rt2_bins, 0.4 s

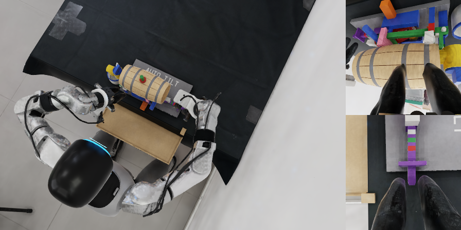R 336 -100 58, -3 46 -89, 100 3 -2, 15. L 255 114 144, 61 -27 -75, 25 96 -15, 21. Camera 101 -177 1220, 16 9 -98, 49 -87 0

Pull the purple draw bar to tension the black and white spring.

0 128 130 124 128 128 127 206 128 128 128 128 128 128 185
